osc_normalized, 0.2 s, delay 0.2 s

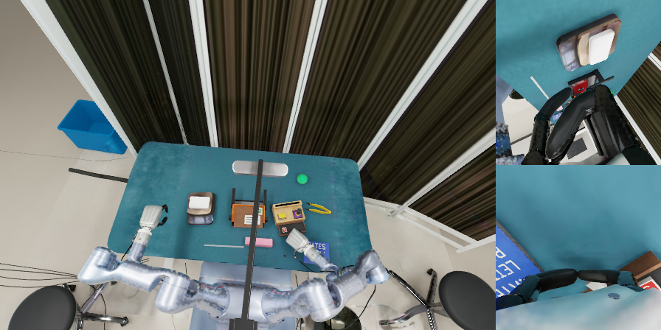R 316 -239 15, 16 -10 -98, 51 86 -1, 0, tips -7 97 106, -22 104 138, -25 78 85, -39 80 71, -56 81 63. L 342 413 181, 34 -61 -71, 90 1 43, 19, tips 29 95 117, 54 116 139, 40 78 77, 54 79 64, 69 81 54. Camera -84 1 1346, 54 3 -84, 8 -100 2

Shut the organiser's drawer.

[0.121, 0.031, 0.002, 0.000, 0.000, 0.000, 1.00, 0.000, 0.000, 0.000, 0.000, 0.000, 0.000, 0.000, 0.000, 0.000, 0.000, 0.000, 0.000, 0.000, 0.000, 0.000, 0.000, 0.000, 0.000, 0.000, 0.000, 0.000, 0.54, 0.000, 0.000, 0.000, 0.000, 0.000, 0.000, 0.000, 0.000, 0.000, 0.000, 0.000, 0.000, 0.000, 0.000, 0.000]
